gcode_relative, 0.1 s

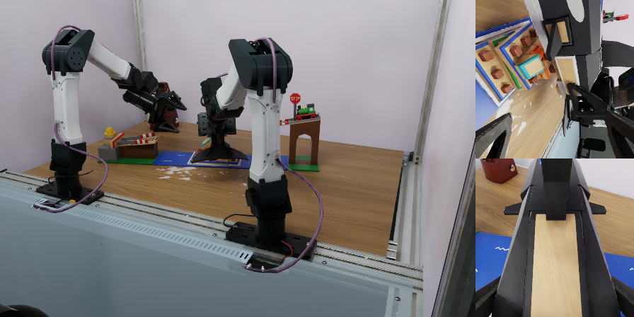R 346 6 132, 77 41 -48, 48 -88 2, 63. L 340 143 147, 12 -91 -40, -7 -41 91, 85. Camera -722 -550 503, 85 38 -37, 41 -91 0

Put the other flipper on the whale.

T1 G91 G1 X-0.3 Y-0.2 Z-0.5 A0.0 B0.0 C0.0 S50.9
T2 G91 G1 X0.0 Y0.0 Z0.0 A0.0 B0.0 C0.0 S86.1
